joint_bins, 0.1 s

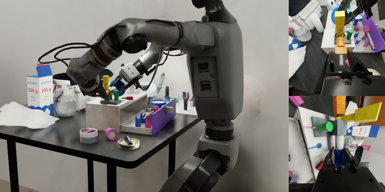R joints -87 -14 76 -12 59 81 -27, 309 65 126, 71 24 -66, 66 10 74, 22. L joints -84 80 -117 22 -74 -30 -61, 292 175 125, 19 -79 -58, -98 -17 -8, 27. Camera -322 1008 340, 47 -86 -21, -88 -48 1

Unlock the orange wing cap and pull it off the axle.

128 128 128 128 128 128 128 0 129 129 128 130 127 127 126 0
